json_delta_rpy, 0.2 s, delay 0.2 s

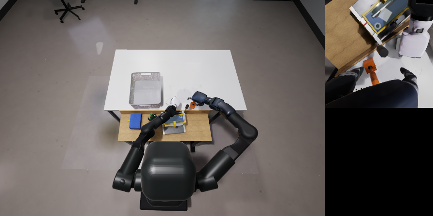R 509 -224 228, 7 17 -98, 54 82 18, 67, tips -17 83 170, -18 166 178, -22 93 113, -40 97 114, -58 100 109. L 573 -103 36, 23 27 -94, 75 -66 -1, 72, tips -12 94 158, -13 186 161, 3 107 105, 22 112 108, 41 115 108. Camera 80 18 1116, 40 -1 -92, 0 -100 1

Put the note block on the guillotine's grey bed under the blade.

{"right": {"grip": 0.94}, "left": {"position": {"x": -0.4, "y": 0.2, "z": -4.3}, "rotation": {"roll": 0.1, "pitch": 0.3, "yaw": -0.2}, "grip": 0.98}}
